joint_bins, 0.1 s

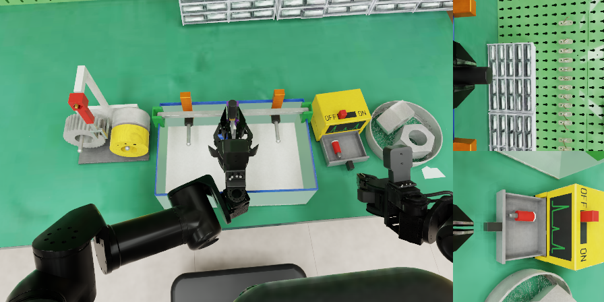R joints -6 -71 52 -112 -81 10 -35, 401 -323 53, 65 4 -76, 5 -100 0, 3. L joints -46 22 -96 -81 51 -25 66, 552 3 192, 100 -8 -2, -8 -100 0, 20. Camera 151 58 862, 41 -4 -91, -10 -99 0

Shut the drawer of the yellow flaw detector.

128 128 128 128 128 128 128 2 129 127 128 131 128 127 127 0
